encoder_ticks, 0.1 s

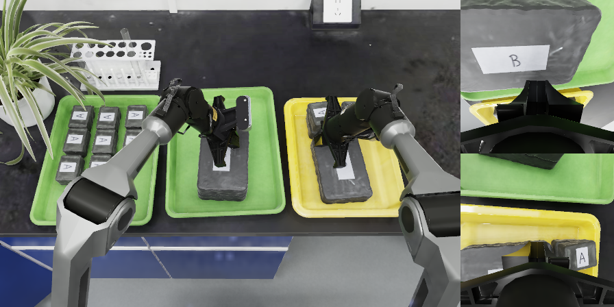R joints 7 119 -90 19 55 81, 448 -193 95, 21 28 -94, 97 6 24, 0. L joints -25 128 -107 -24 58 75, 438 12 103, 14 -43 -89, 99 3 14, 0. Camera -25 6 896, 48 1 -88, 2 -100 -1
2123,3397,1026,2262,2670,2974,0,1763,3508,826,1777,2709,2896,0

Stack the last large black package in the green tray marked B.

2086,3400,1045,2281,2682,2917,0,1716,3539,763,1802,2689,2831,0
